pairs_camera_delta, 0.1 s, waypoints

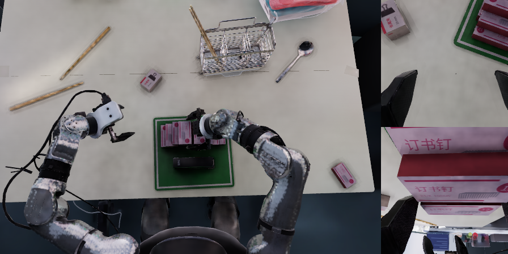R -6 16 818, -56 18 81, 1 98 -21, 79. L -182 -17 794, 63 -14 76, 42 89 -18, 78. Camera 863, 1 -21 -98

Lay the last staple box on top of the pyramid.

R: position x=-3 y=-5 z=-27 rotation rx=+0.2 ry=-1.4 rz=+0.0 grip=+1 | L: position x=+0 y=+0 z=+0 rotation rx=+0.0 ry=-0.2 rz=+0.3 grip=+1
